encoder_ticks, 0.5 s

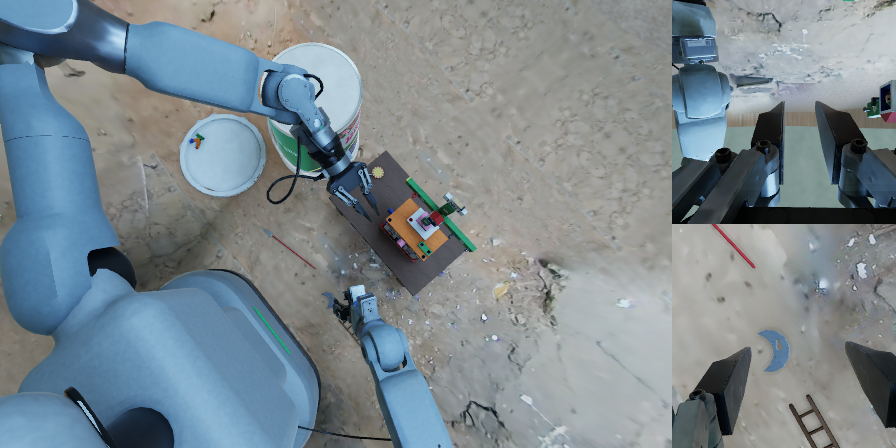R joints -20 38 -64 109 57 -41 0, 250 -68 143, -1 40 -92, 87 -44 -20, 62. L joints -49 -32 106 -104 109 7 -41, 414 49 474, 0 -86 -51, 100 1 -1, 20. Camera 274 3 1205, 9 11 -99, 77 -64 0
1817,2479,1319,3283,2694,1576,2047,62,1492,1688,3255,861,3287,2126,1586,20

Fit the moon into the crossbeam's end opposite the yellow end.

2003,2658,1028,3250,2944,1579,2320,62,1573,1731,3248,867,3324,2216,1589,21
